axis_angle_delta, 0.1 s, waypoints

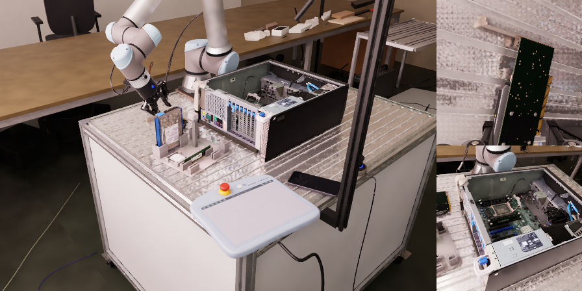R 209 -337 85, -5 53 -84, -21 82 53, 50. Camera 1422 -1109 746, -65 57 -50, 66 76 0

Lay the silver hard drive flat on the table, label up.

position: 0.2 -0.8 8.1; rotation: -0.25 -0.29 0.92 23.1; gripper: 5.5
